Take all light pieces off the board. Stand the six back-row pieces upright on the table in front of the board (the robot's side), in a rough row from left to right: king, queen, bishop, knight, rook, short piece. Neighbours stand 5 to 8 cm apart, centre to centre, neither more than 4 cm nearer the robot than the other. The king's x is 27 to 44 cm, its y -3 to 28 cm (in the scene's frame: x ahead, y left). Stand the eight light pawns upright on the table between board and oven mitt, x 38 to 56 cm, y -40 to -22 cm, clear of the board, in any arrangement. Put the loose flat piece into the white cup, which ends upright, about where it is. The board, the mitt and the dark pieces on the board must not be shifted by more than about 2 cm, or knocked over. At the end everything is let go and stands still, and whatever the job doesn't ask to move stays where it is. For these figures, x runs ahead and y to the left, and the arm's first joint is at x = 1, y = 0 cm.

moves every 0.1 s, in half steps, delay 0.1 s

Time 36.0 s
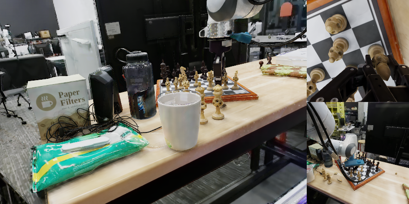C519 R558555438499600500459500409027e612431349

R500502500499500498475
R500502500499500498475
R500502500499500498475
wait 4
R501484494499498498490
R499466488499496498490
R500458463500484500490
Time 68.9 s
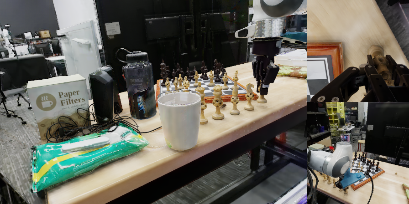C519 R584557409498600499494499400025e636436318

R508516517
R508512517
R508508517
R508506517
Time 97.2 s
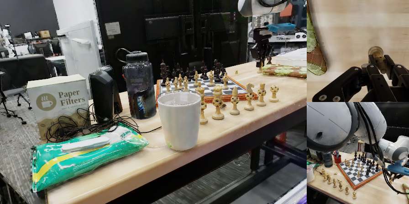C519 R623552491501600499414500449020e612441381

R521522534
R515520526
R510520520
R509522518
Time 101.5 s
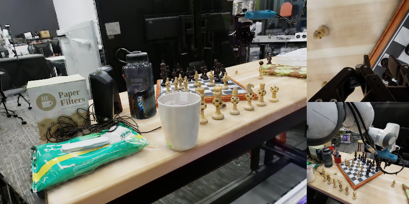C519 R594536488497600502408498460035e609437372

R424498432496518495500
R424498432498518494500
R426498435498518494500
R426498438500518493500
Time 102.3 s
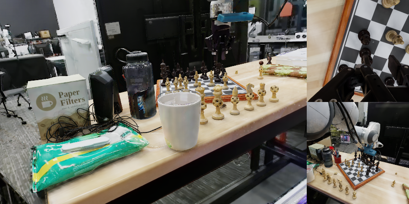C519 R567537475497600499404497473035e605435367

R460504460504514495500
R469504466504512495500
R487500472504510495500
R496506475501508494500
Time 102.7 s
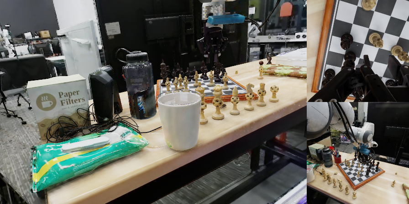C519 R560538472497600499403497477035e604435367

R502510479501506494500
R503514480502506496500
R501516482504506495500
R498518481504506495500
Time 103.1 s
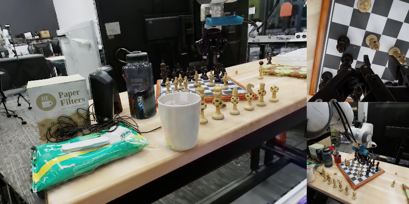C519 R559540470498600499402497478035e604435366

R497518482501506494500
R497518482501506494500
R500512487501506494500
R503510490502504496500
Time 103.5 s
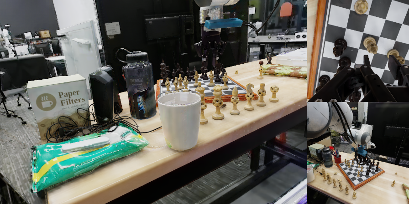C519 R558542469498600499402497479035e604435366

R504508492502504496500
R506506491502504496500
R506506491501504494500
R506504491501504494500
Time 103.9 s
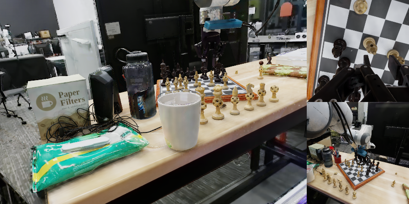C519 R558542469497600499402497479035e604435366

R504504492501504494500
R505500494
R505498496
R506498498
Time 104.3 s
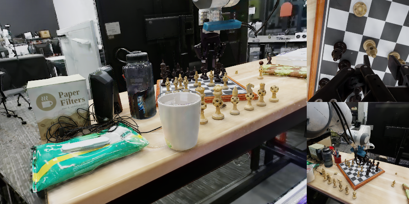C519 R558543468500600499402500481035e603435366

R504496499
R503496498
R500496497
R500496497
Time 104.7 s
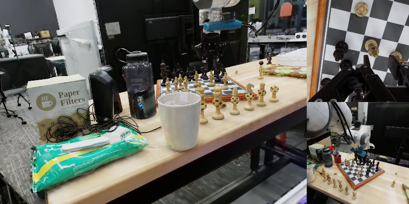C519 R558543468500600500402500481035e603435366

hold
hold
hold
hold
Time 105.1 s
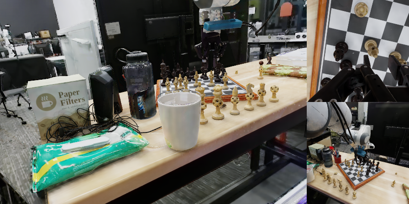C519 R558543468500600500402500481035e604435366

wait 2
R503516500
R506532501
R504544502
R502548503
R500546507
R497540510
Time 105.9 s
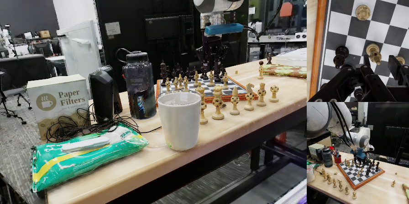C519 R559548467500600500402500481035e603435366

R497534510
R496530511
R496530511
R496530511
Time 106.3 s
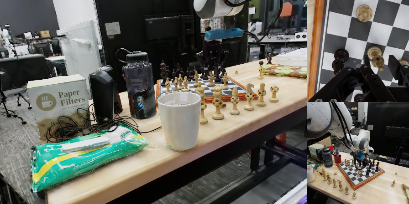C519 R559551467500600500402500481035e603436368

R496530511
R496524511
R496518511
R494512509
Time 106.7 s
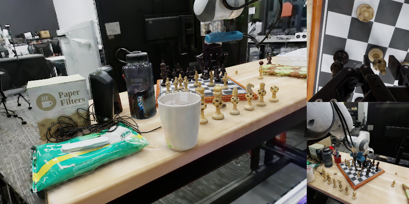C519 R560554467501600500402501481035e602436369

R494510509
R496508508
R496506508
R495502506
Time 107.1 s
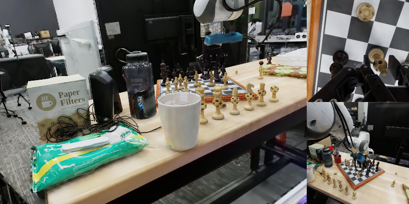C519 R559555467501600500402501481035e602436369

R495500506
R496498505
R498498504
hold
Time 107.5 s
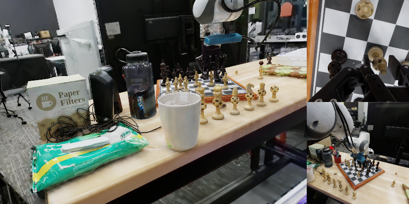C519 R559555468500600500402500481035e601437370

hold
hold
R503500498
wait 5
R500498497500500500465
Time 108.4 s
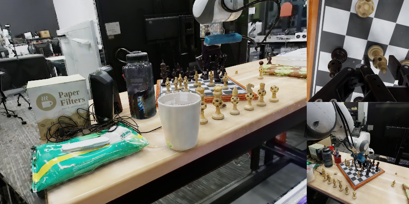C519 R559555468500600500402500481035e601437370

R500498497500500500465
R500498497500500500467
R500498497500500500478
R500498497500500500479
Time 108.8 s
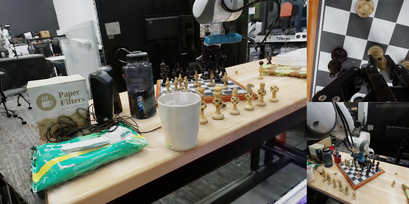C519 R559555468500600500402500481021e601437370

R500498497500500500479
R500498497500500500479
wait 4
R500476497
R500454497
R507418500
R512390503
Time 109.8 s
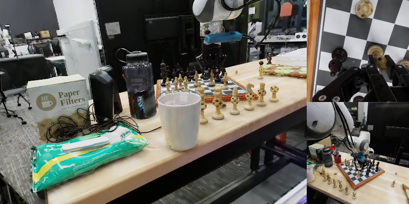C519 R559553468500600500402500481021e602436369

R543374510
R572370516
R593402520
R604436525
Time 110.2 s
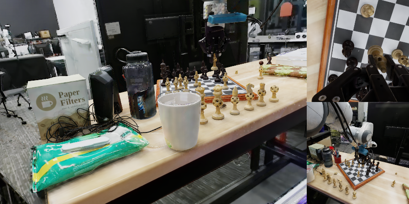C519 R564535469498600499402498481021e606434363

R604464525
R580486520
R577498520
R581504522
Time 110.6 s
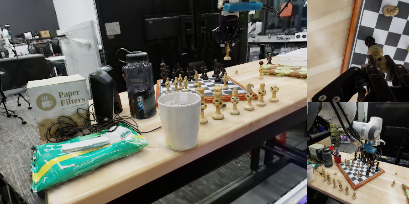C519 R579529472498600500402498482021e611432360

R592508523
R580508520
R582514519
R583522520
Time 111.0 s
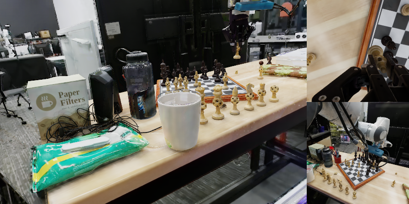C519 R589529474498600500402498482021e612432361

R591528522
R577526522
R579528526
R580530530
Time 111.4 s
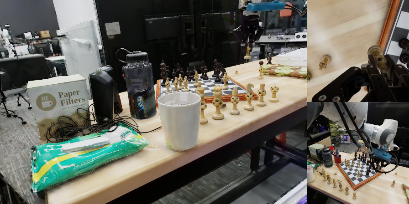C519 R602531476498600498402498482021e614433362

R589532536505498496490
R575530534505498496490
R575534536506498498490
R574538539506500498490
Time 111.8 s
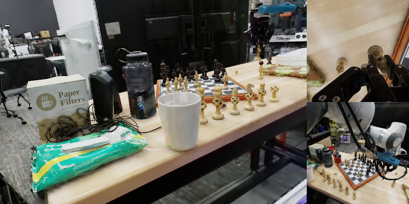C519 R613534477499600498402498481021e614433364

R582544543506500498490
R569538538
R566548541
R561558542
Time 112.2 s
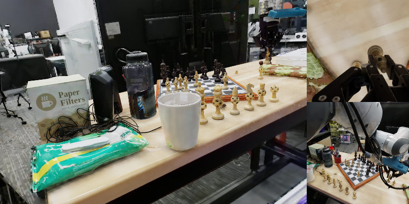C519 R624539479499600498402498481021e615434367

R561564542506500498490
R552570539
R538566534
R526560531505500496490
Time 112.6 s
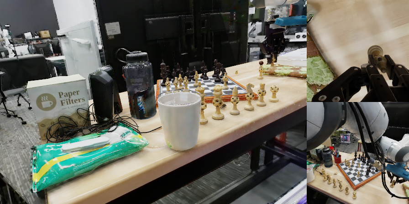C519 R631547481498600498402498481021e615436372

R519550528505500496490
R516536525506500498490
R514530525506500498490
R512526523508500497490
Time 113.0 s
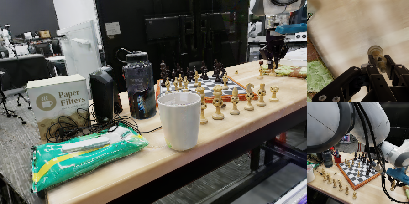C519 R633554482498600497402498481021e614438377

R511526522508500497490
R510526520506500498490
R508528517506500498490
R509530516506500498490
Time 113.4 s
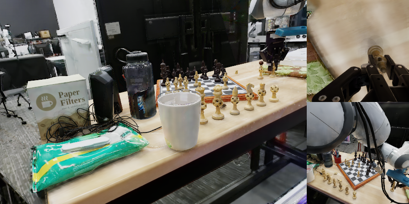C519 R633556482498600497402498481021e614439378

R509526516508500497490
R509520516506500498490
R508514514506500498490
R508510514506500498490
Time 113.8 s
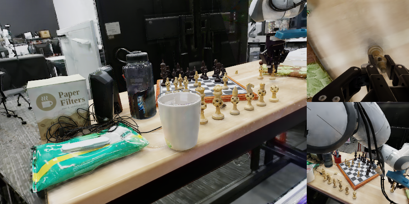C519 R633558483498600497402498481021e614440380

R508510514506500498490
R508510514506500498490
R507510512
R506508508
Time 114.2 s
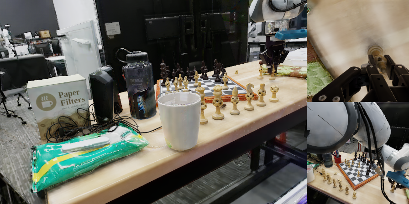C519 R634559484499600499402499481021e614440380

R504504505
hold
hold
hold
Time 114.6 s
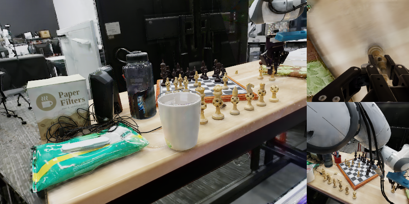C519 R634560485499600500402499481021e614440381

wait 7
R497498500500500500514
R497500500500500500514
R497500500500500500514
R499500498500500500507
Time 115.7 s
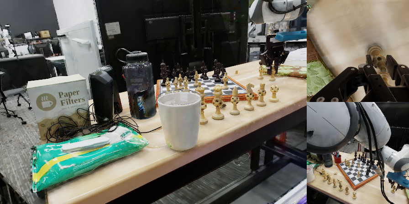C519 R634560485499600500402499481032e614440381

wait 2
R499478498
R499454498
R487420492
R477396482
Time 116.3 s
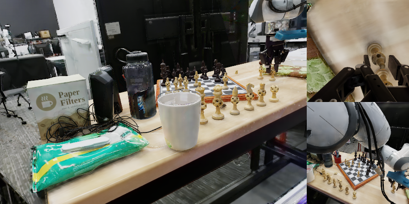C519 R634557485499600501402499481036e614439379

R448390461
R421394444495502496500
R408426434495502496500
R407456430496504495500
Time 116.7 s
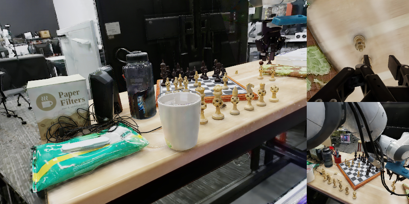C519 R624540483497600502402498479036e615435370

R415482426495504494500
R444496439494504495500
R447502442495504494500
R444504442496504495500
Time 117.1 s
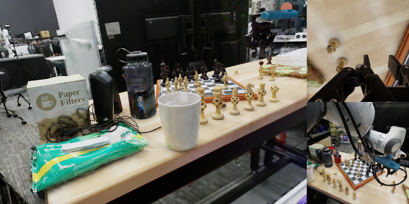C519 R611538476497600502402498479036e615433362

R433504440496504495500
R447502450498504494500
R446504451500504493500
R443506450500504493500
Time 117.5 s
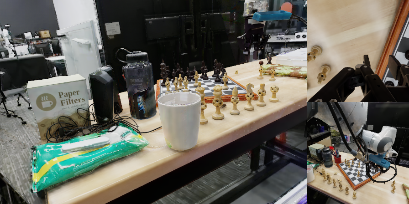C519 R601539470497600500402497479036e615432358

R432508449501504494500
R447506460501504494500
R446506458502504493500
R443506458504504495500
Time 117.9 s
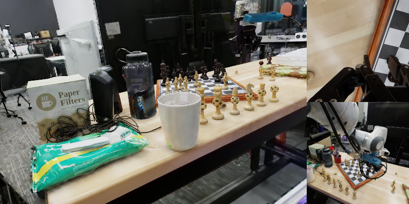C519 R590540464497600498402497479036e614431355

R434508455504504495500
R452506463504504495500
R454506465504504495500
R459506468504504495500
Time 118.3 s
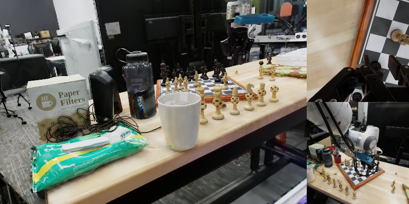C519 R581541459497600498402497479036e614431353

R459506468504504495500
R463506470504504495500
R469504476504504495500
R477504480504504495500
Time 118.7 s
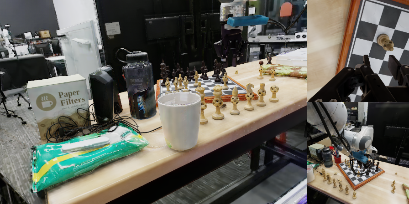C519 R573542454498600498402497479035e613431352

R482504483504504495500
R486504485504504495500
R489502486504504495500
R489502486504504495500
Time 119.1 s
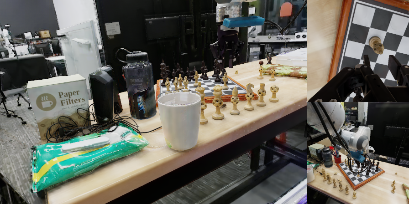C519 R570542453498600498402498479035e613431352

R489502486504504495500
R492502489504504495500
R497502492504504495500
R501502494505504496500
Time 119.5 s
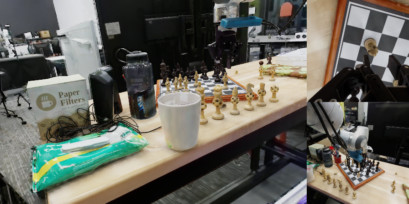C519 R567542451498600498402498479035e613431351

R505502496505504496500
R506502495504504495500
R506500495504504495500
R506500495504504495500
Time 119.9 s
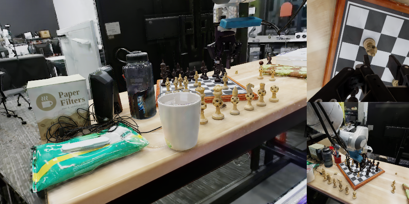C519 R567543451498600499402498479035e613431351

R506500495
R505500496
R504500499
R504500502
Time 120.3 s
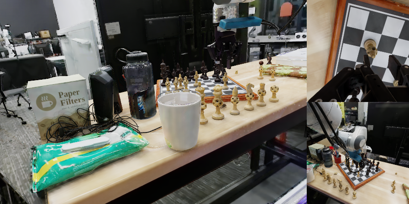C519 R567542450500600500402500480035e613431350

R504500502
R504500502
hold
hold
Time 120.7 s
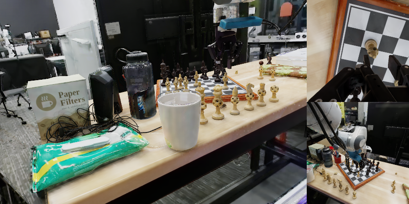C519 R568542451500600500402500481035e613431350

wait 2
R501516502
R504532502
R502544503
R502550503
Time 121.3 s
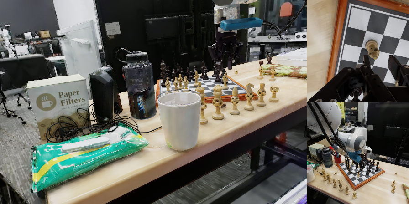C519 R568545450500600501402500481035e613431350

R499548506
R498542507
R498534507
R498530507
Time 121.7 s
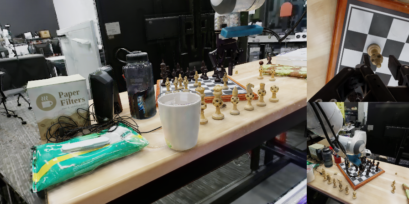C519 R568550450500600501402500481035e612431352

R498528507
R498528507
R498528507
R498522507
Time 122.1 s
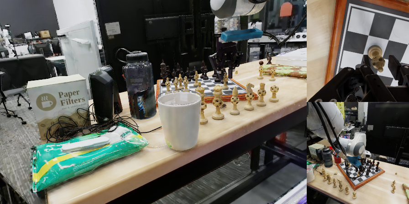C519 R568553450500600501402500481035e611431353

R496516508
R496512508
R496510508
R496510508
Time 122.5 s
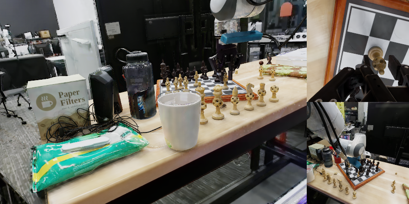C519 R568554450500600501402501481035e610431355

R498510507
R498508507
R496506505
R496502505
R496498505
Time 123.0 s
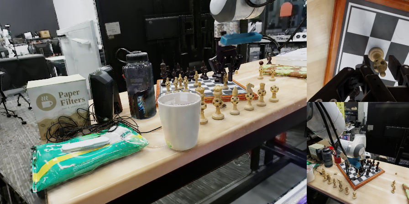C519 R568555450501600501402501481035e610431355

R496496505
R497496502
hold
hold
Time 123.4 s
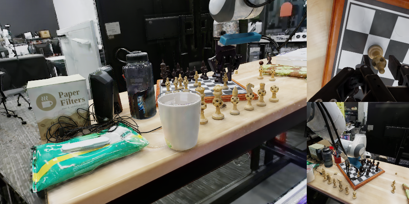C519 R568555451500600501402500480035e610432356

hold
hold
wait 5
R500500497498500501465
R500500497498500501465
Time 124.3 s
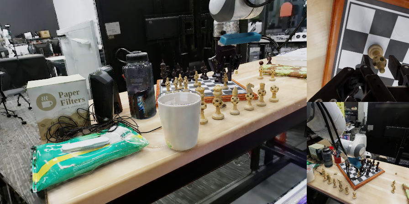C519 R568555451500600501402500481034e610432356

R500500497498500501467
R500500497499500498478
R500500497499500498479
R500500497500500500479
